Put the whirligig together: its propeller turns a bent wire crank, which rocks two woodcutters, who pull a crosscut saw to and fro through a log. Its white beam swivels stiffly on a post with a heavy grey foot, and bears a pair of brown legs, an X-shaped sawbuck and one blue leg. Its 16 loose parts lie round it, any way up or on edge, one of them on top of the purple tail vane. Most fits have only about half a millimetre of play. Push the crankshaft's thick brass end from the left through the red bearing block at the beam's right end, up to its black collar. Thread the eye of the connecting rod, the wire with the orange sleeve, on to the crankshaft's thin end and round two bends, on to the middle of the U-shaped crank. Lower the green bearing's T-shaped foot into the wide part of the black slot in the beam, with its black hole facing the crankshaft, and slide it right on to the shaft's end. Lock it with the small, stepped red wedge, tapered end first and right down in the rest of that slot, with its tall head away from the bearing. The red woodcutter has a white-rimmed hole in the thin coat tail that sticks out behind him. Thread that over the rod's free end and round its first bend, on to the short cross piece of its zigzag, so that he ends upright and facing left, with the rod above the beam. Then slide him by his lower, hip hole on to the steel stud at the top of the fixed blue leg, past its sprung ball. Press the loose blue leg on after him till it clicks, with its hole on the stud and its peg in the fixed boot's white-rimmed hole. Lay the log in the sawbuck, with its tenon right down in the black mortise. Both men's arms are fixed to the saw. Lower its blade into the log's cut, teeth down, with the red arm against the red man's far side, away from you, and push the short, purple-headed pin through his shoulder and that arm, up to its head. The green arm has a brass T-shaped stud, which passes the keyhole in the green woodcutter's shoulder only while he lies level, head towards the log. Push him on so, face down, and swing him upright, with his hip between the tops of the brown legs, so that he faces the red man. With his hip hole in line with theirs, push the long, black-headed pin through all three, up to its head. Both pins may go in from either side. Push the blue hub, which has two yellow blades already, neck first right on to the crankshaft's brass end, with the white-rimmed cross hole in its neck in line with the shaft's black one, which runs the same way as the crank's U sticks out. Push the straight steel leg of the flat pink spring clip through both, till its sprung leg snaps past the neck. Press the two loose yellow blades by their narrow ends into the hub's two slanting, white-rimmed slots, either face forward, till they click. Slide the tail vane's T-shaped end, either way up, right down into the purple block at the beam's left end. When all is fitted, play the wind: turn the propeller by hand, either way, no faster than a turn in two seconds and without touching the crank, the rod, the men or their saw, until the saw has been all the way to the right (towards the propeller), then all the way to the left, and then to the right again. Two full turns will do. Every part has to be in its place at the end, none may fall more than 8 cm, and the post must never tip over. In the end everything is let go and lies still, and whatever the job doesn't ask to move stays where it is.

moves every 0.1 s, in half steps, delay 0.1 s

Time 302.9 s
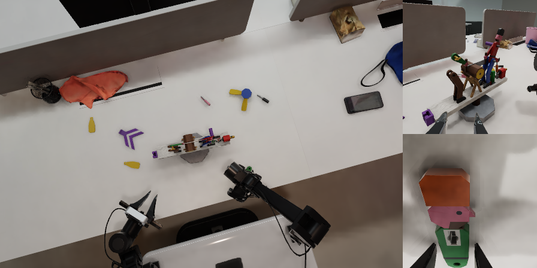C581 R545836263513596523414500551023 L455785243551501586586498449024

R501500498500500500477
R501498498500500500477
R501498498500500500477
hold
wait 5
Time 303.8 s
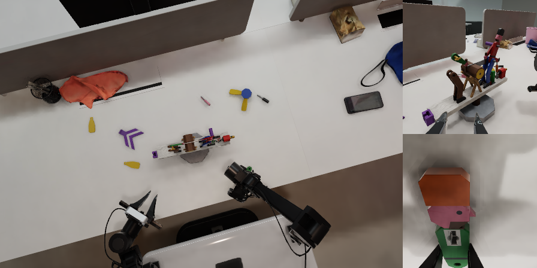C581 R545836263513596523414500550023 L455785243551501586586498449024

R499482502
R499464502
R499456502
R500460500
R501478498
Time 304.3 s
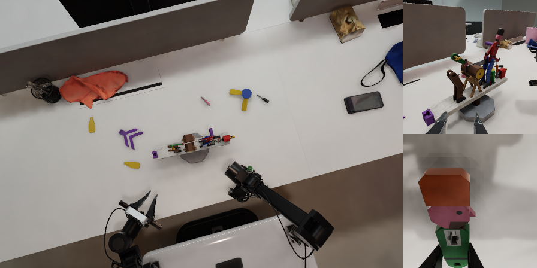C581 R545829263513596523414500550023 L455785243551501586586498449024

R500490500
hold
R497498503
R497498503
